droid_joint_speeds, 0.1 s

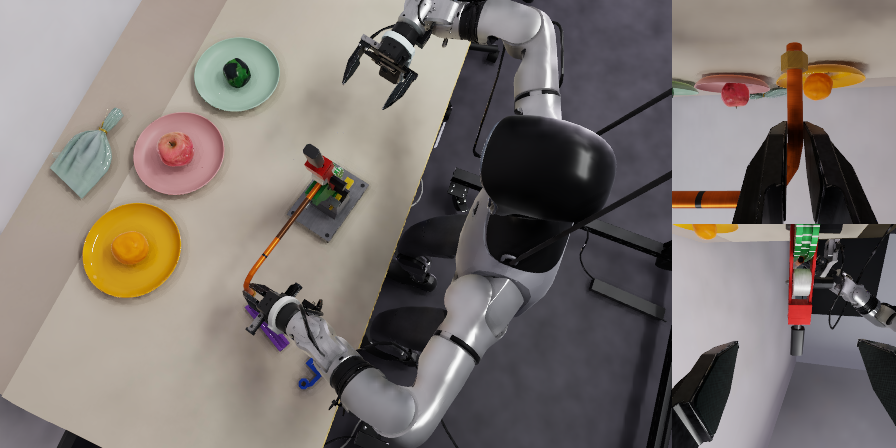R joints -83 -85 94 20 -82 21 -78, 297 -154 215, 19 96 -22, -98 19 -2, 80. L joints -58 93 -79 -12 87 5 -10, 350 231 105, 84 -17 -51, 20 98 1, 10. Camera 153 304 972, 12 -27 -96, -91 -40 0

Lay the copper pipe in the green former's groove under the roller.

[0.00, 0.00, 0.00, 0.00, 0.00, 0.00, 0.00, 0.00, -0.01, -0.04, 0.00, -0.11, 0.01, 0.00, -0.14, 1.00]
